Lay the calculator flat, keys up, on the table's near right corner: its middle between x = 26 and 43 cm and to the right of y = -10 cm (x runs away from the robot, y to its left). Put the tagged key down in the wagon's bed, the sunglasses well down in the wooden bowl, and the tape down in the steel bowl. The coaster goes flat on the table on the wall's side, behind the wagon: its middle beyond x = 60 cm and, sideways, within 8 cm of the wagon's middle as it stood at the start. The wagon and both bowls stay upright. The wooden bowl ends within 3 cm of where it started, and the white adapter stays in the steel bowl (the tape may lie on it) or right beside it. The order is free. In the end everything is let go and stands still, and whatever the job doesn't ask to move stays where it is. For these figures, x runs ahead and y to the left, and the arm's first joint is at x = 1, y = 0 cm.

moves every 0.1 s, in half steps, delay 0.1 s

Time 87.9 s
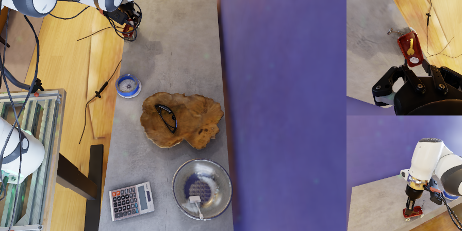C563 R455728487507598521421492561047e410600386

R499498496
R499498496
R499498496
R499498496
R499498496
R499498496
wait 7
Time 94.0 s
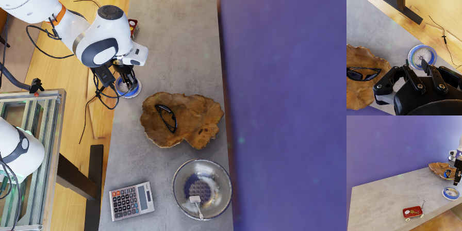C563 R458720394498600498447500585041e402566348

R514510507
R512508505
R508506506
R506502507
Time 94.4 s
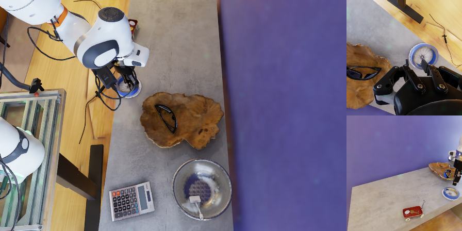C563 R459722394499600499446500584041e403567349

R504500507
R503500505
R503500505
R501500506
R501500506
R501500506
R501500506
R501500504
R501502504
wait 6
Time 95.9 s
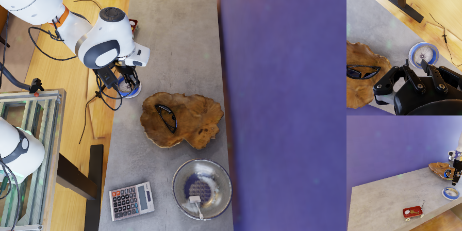C563 R460722395499600500445500584041e404567349

hold
hold
R499520502
R499536502
R497544503
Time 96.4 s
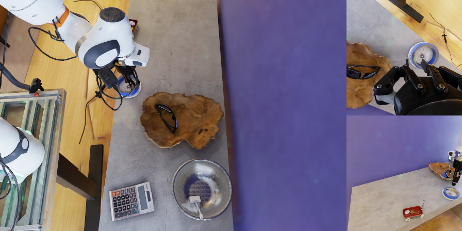C563 R459723395500600500445500584041e405568350

R499548502
R500542502
R501536504
R503524503
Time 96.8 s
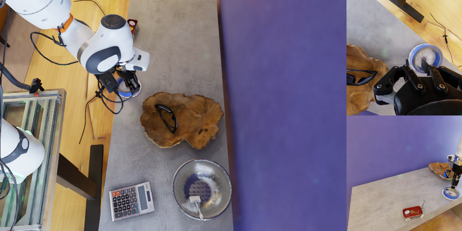C563 R459729395499600500445500583041e408571353

R502520501
R500518502
R500518502
R500520502
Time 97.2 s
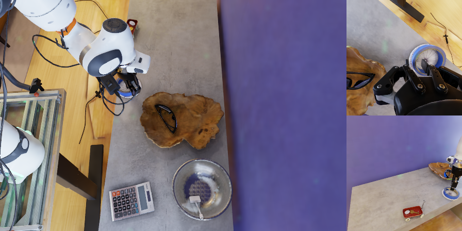C563 R459732395499600500445500583041e411573355

R500518502
R500512502
R500506502
hold
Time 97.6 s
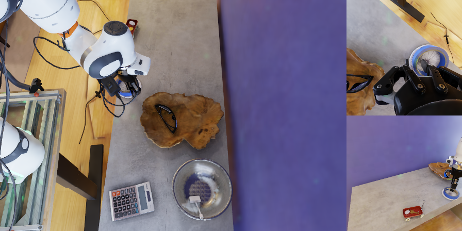C563 R459735395499600500445500583041e412575356

hold
hold
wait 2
R500500498500502500460
R500500498500502500460
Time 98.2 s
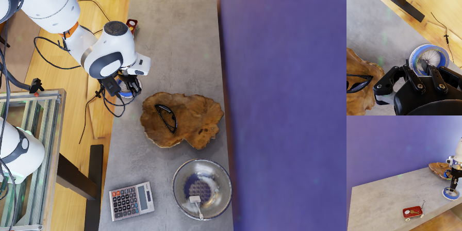C563 R459735395499600500445500583040e412575356

R500500498500502500462
R500500498500502500471
R500500498500502500480
R498500499500502500487
